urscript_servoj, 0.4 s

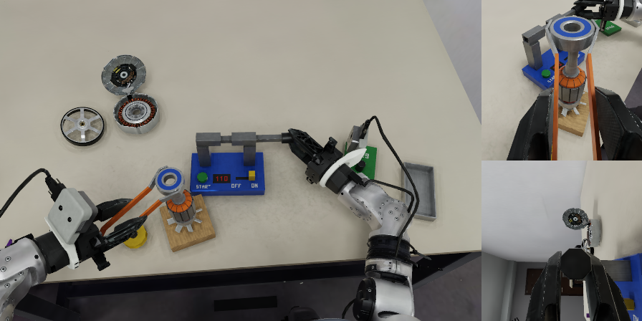R joints -28 -13 -33 29 88 56 1, 409 -156 103, 89 46 0, 0 0 -100, 19. L joints -46 89 -57 -6 -76 0 -42, 303 129 171, 41 -84 -36, -90 -44 1, 30. Camera 60 31 687, 48 -12 -87, -25 -97 0
servoj([-0.4853, -0.2284, -0.5760, 0.5081, 1.5314, 0.9741, 0.0124]) # right
rq_move(196) # right
servoj([-0.8065, 1.5481, -1.0017, -0.1033, -1.3241, -0.0036, -0.7290]) # left
rq_move(163) # left

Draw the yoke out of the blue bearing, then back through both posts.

servoj([-0.4802, -0.2253, -0.5772, 0.4970, 1.5359, 0.9822, 0.0037]) # right
rq_move(208) # right
servoj([-0.8012, 1.5446, -0.9983, -0.1098, -1.3243, -0.0094, -0.7255]) # left
rq_move(255) # left
